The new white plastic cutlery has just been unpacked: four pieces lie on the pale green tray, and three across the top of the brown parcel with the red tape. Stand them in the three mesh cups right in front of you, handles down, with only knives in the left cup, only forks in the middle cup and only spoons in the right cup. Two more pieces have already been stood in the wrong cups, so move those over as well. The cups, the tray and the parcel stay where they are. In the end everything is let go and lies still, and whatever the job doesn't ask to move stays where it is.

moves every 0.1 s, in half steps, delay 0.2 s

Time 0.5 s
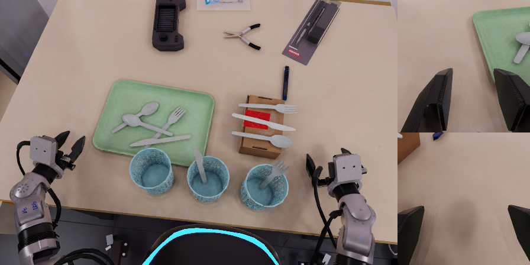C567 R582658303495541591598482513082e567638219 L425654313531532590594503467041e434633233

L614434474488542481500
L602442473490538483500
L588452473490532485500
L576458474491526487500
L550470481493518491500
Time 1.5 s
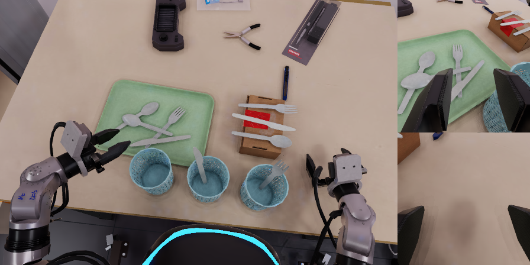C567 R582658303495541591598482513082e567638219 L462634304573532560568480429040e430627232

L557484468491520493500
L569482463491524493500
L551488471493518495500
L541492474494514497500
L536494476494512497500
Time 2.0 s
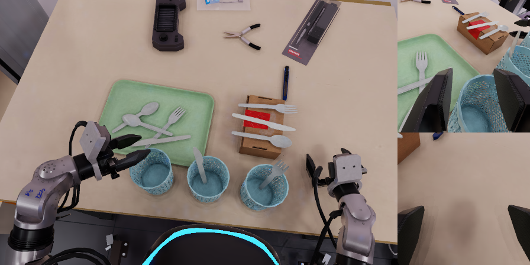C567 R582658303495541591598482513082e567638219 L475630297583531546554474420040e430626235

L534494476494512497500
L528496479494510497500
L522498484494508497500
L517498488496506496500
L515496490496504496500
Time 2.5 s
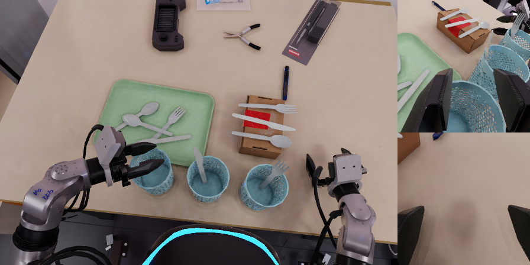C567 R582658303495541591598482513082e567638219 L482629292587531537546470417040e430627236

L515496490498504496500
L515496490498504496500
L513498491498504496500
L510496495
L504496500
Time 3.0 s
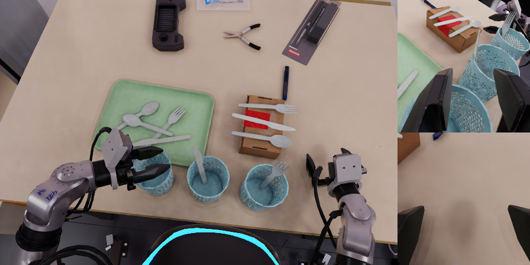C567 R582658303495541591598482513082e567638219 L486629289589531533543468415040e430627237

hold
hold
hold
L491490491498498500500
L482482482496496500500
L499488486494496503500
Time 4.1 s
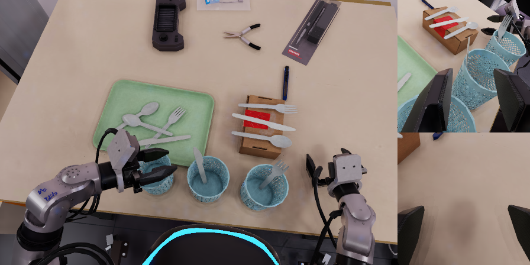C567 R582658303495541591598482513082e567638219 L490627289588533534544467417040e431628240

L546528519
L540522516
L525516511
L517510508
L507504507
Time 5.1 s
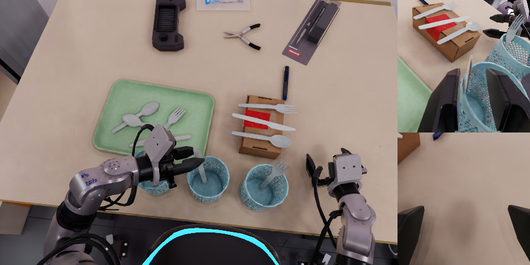C567 R582658303495541591598482513082e567638219 L503633293588534533544465417016e439633248

hold
hold
hold
L500488502502502496500
L498476502503504494500
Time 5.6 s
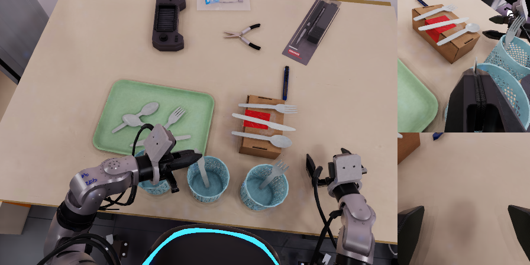C567 R582658303495541591598482513082e567638219 L503633293588533533544465417001e439633248

L494446505507508485500
L490422505508510479500
L485402506511512475500
L481394506513512472500
L472392505513510472500
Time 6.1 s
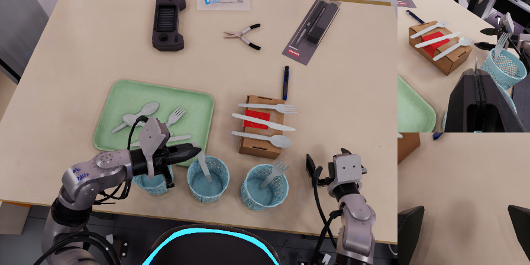C567 R582658303495541591598482513082e567638219 L503624294592524530537465414001e438631250

L468392505513510472500
L476430502508506483500
L486466501503502492500
L496490498
L498496500
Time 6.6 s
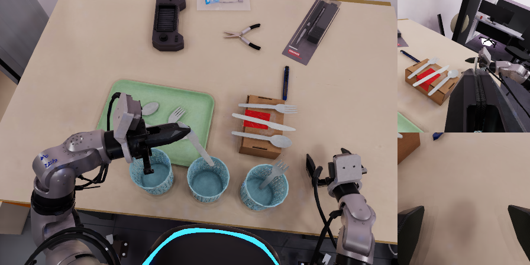C567 R582658303495541591598482513082e567638219 L498604295597505525525468409001e437625255

L498498500
hold
hold
hold
hold
hold
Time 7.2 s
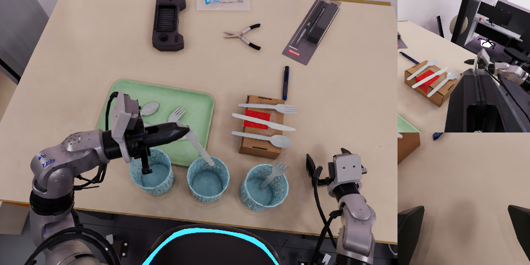C567 R582658303495541591598482513082e567638219 L498603295597504525525467409001e436624255

L476488500504502502500
L452478501506502503500
L430476501507500509500
L422482500503500514500
L432488499501500514500
L434508499498498520500
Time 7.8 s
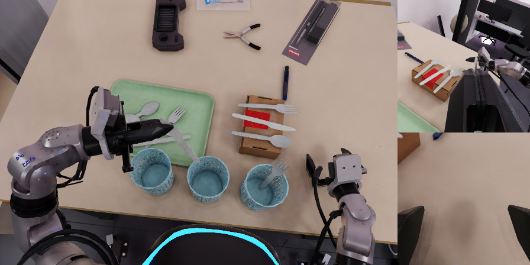C567 R582658303495541591598482513082e567638219 L489600295597508524525472407001e432620253

L430528499497496526500
L442526502498494522500
L468542503498496516500
L488562501493498515500
L494582503492500517500
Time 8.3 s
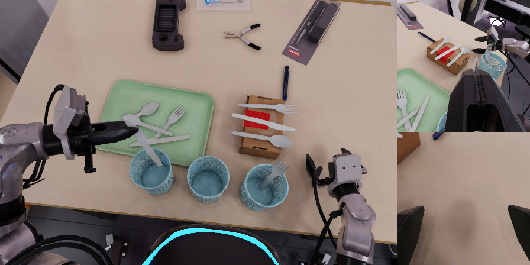C567 R582658303495541591598482513082e567638219 L476603294594523525530474408001e426612247

L498562502493500513500
L500564500495500511500
L502572498495500513500
L502586496493498515500
L502578496495498515500
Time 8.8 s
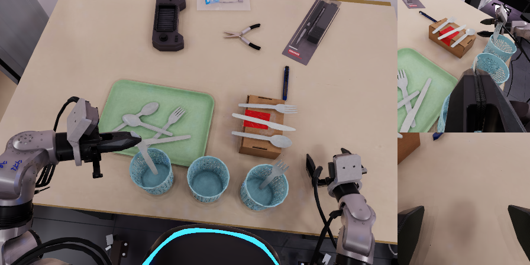C567 R582658303495541591598482513082e567638219 L475617294592532524533472410001e426615244

L500570496497498512500
L500544496499500508500
L500522498
L500508498
L500504498500500502514
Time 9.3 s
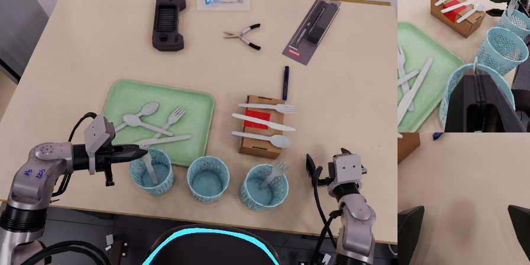C567 R582658303495541591598482513082e567638219 L475630294589540523536471411001e427619241

L500504498500500500513
L500504498500500500509
hold
hold
hold
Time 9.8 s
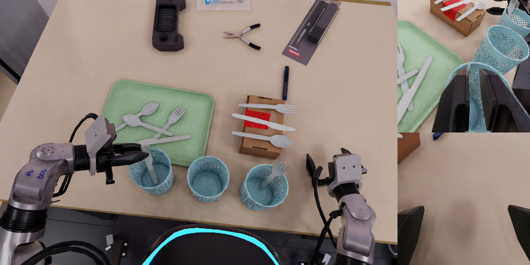C567 R582658303495541591598482513082e567638219 L475631293588541523536471411013e427619241

L490486499
L481470496
L469454493
L465444490
L475458495
L490478499
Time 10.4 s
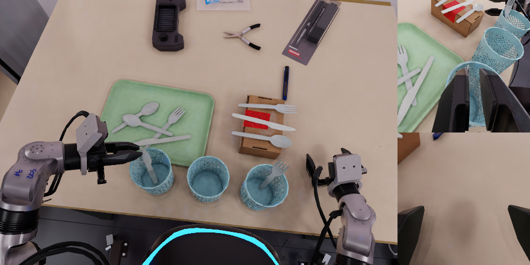C567 R582658303495541591598482513082e567638219 L472626292588541523536472411013e426617240

L498494500
L498496500
L498496500
L498496500
hold
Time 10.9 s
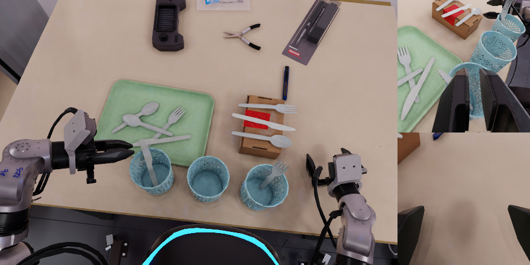C567 R582658303495541591598482513082e567638219 L469623292588541523536472411013e425614240

hold
hold
hold
R493490489500492504460 L477502514502490504500
R486478477501484510460 L455502529503478506500
R481464468503476512472 L432504539505470510500
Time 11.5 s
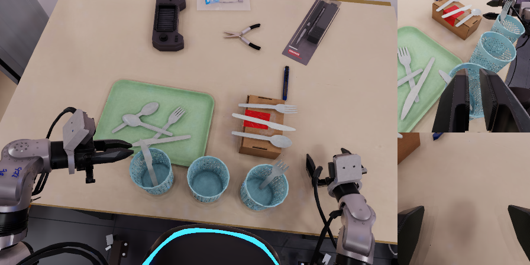C567 R582659303495541591597482514075e567637219 L469622292588540524537471412013e425614240

R478458466506474515491 L424504542505468510500
R479460468505474514500 L424504540505470510500
R477456468505476514500 L421504536505470510527
R476456464505476514500 L419502533505470510527
R476456462505476514500 L417502531505470510516
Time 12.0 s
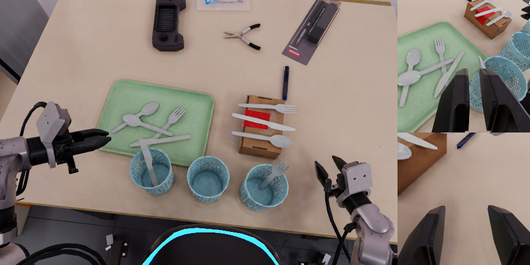C567 R578653296476539589595491530042e570635214 L455623300579544542556475421018e424612239

R478458462505476514500 L414500527507470509500
R476456462505474514500 L412502523505470512500
R476458460505474514500 L412500521505470512500
R483470474503484510500 L439500514505480510500
R478464466505480512500 L471500507503490506500
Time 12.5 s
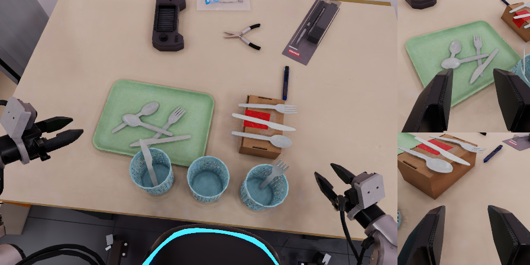C567 R572645288456534583588499547042e572631209 L437623306565547560573482435040e424610238

R467454457505472514500 L492498503
R476464464503478512500
R467462471505476512500
R461466474505474514500
R463470476503478512500
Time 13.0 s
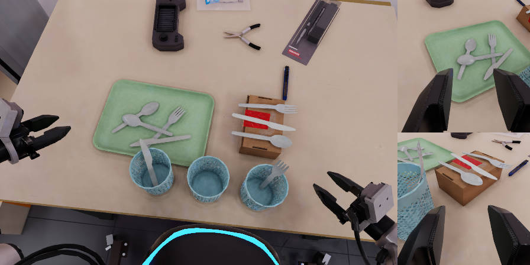C567 R566637281440527575579504562042e573628206 L432623307560548564578484439040e424609238

R467482491503484510500
R468490501501490506500
R467496507501492506500
R471500507499494506500
R477500506499494506500
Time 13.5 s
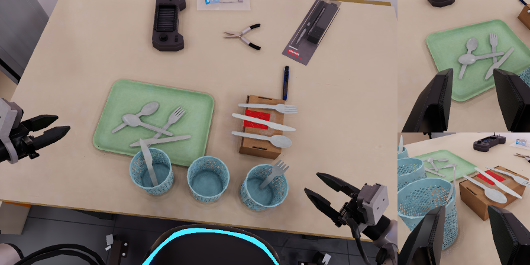C567 R558633279428521566569507572042e573628207 L431623307559548565578485440040e424609238

R482500504499496506500
R484500504499496506500
R484500504
R483500506500496504500
R486500503
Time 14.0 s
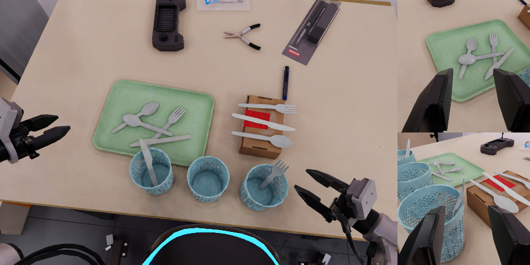C567 R554632280425519563566508575042e573629208 L432623307559548564578485439040e424609238

R494500501
hold
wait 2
R522494480490502505500
R544486461485502506500
R541484468488502505500
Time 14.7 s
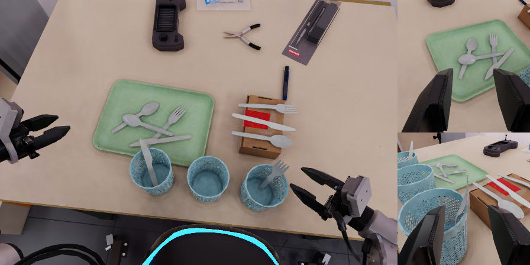C567 R552632281424518562564509576042e573629209 L432623307559548564578485439040e424609238

R503494506493500507500
R466510536491498511500
R461518534489498509500
R459520528490498505500
R459516528
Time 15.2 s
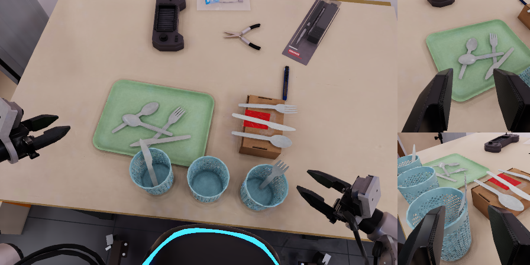C567 R553631280423520560563517575042e575628210 L432623307559548564578485439040e424609238

R459512530
R462514526
R476512517
R483508510
R494506505
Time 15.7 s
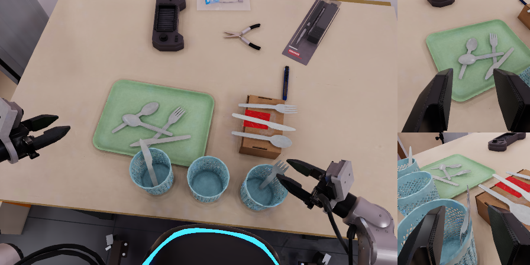C567 R545634286422520560563520575042e574630215 L432623307559548564578485439040e424609238

R496502502
R500502502500500500460
R500500502500500500460
R500500502500500500474
R500500502500500500493
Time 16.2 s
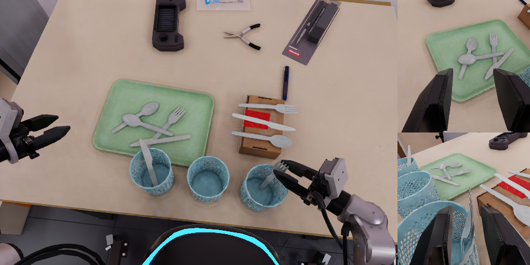C567 R543635287422520559563521575017e573631216 L432623307559548564578485439040e424609238

hold
hold
hold
R500488500502498502500
R500476502502498504500
R500446504507494509500
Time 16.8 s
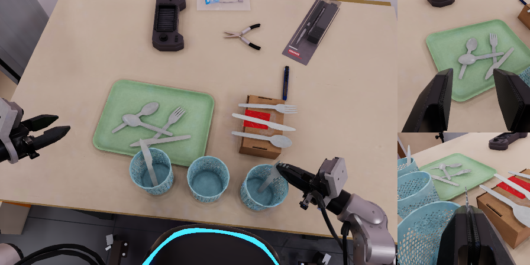C567 R543635287422520559563521575002e574631216 L432623307559548564578485439040e424609238

R503422506511492513500
R502400504516490516500
R502392502516490518500
R500388498516488518500
R500388496516488518500
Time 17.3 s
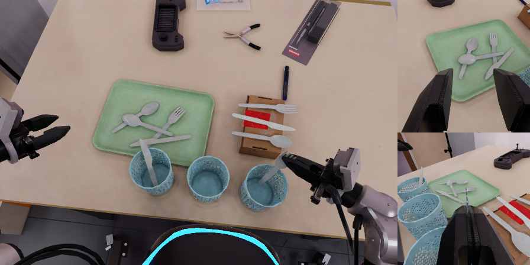C567 R543621289418510556557519580002e576628221 L432623307559548564578485439040e424609238

R502428496509494513500
R502466498503498508500
R502492500
R502496500
R502496500
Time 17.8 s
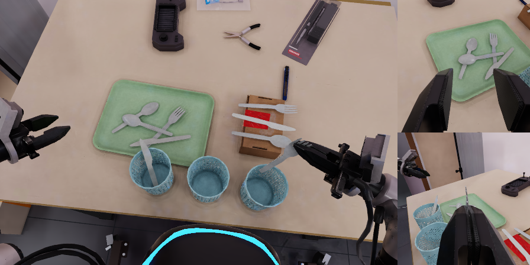C567 R543605289414498551550517585002e578625226 L432623307559548564578485439040e424609238

R502496500
R502496500
hold
hold
hold
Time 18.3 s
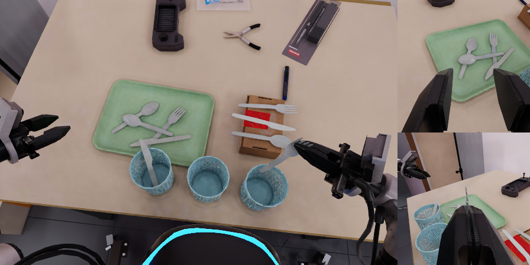C567 R543604289414498551550518585002e578624227 L432623307559548564578485439040e424609238

hold
R476488502504494502500
R450474505510488501500
R424476504512482499500
R414490503510482497500
R412498503508482495500
R418520501505486491500
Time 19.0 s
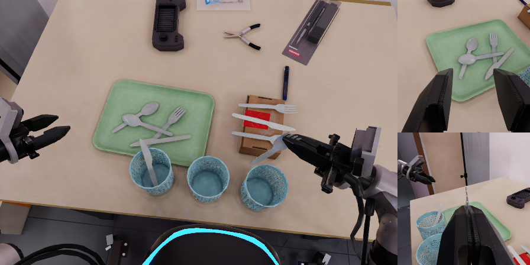C567 R535600290411494546545512588002e577625231 L432623307559548564578485439040e424609238

R426544500501488488500
R434554499501490486500
R448564499498494482500
R457572496498496480500
R463580496494498479500
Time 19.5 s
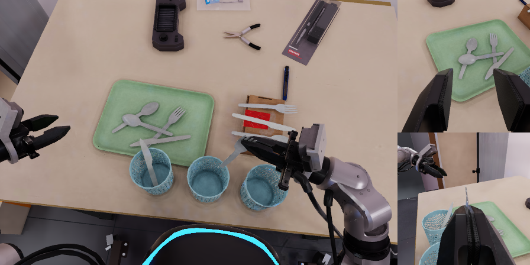C567 R519606290407499537537508593002e573628237 L432623307559548564578485439040e424609238

R467580493494498481500
R469582491494498481500
R473576491496498480500
R475564491498498482500
R479556490498500484500
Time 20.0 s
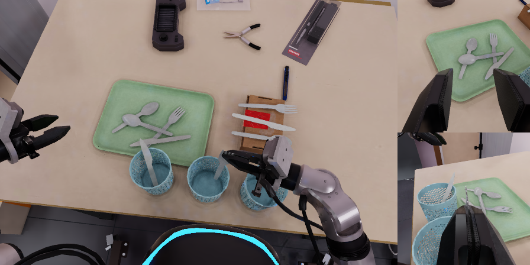C567 R513623289408515536537508592002e571631235 L432623307559548564578485439040e424609238

R483534492499498492500
R487514493
R492500497504498500514
R494498497502498500513
R494498497502498500509
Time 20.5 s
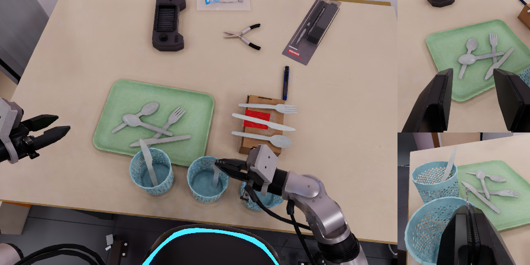C567 R511632288410524536538507592003e571633233 L432623307559548564578485439040e424609238

R494498497
R496500496
hold
R508486495
R517472492
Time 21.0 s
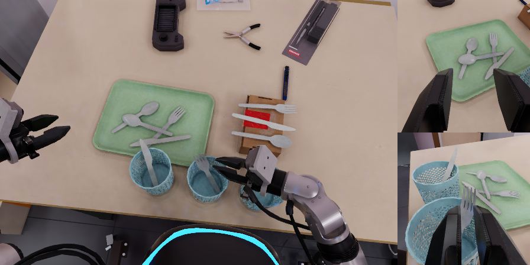C567 R510632288409524535538507592013e571632233 L432623307559548564578485439040e424609238

R533456489
R539446484
R527460489
R514480495
R504494500
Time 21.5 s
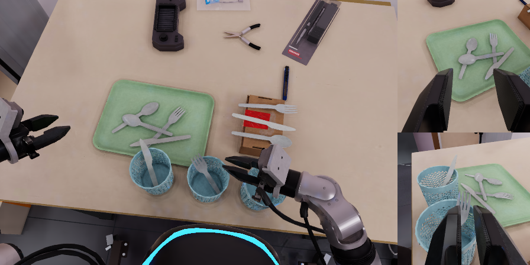C567 R515625286410524536538505592013e574629233 L432623307559548564578485439040e424609238

hold
hold
hold
R516506520497500494519
R526514541495500486519
R540522560492502477511
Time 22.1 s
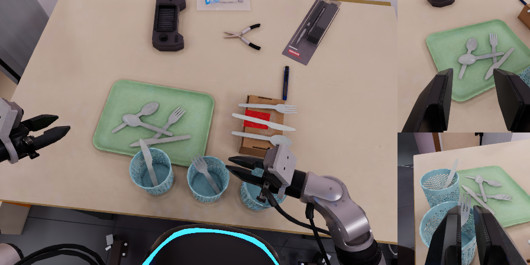C567 R516623286409524535537506593017e574628233 L432623307559548564578485439040e424609238

R547526565489502473500
R542526554490502477500
R546528554488504477500
R552528555487506475500
R545522548490506479500
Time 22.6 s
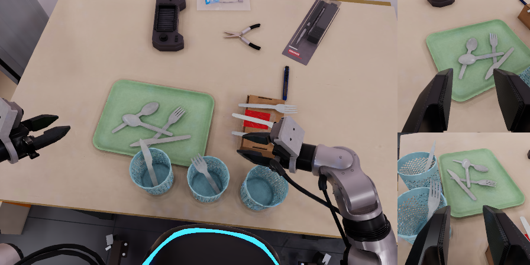C567 R524626297414539533538505593032e575620242 L432623307559548564578485439040e424609238

R549524545489506475500
R554522551489506471500
R544514540494506477500
R546522537492506477500
R550524537489506475500
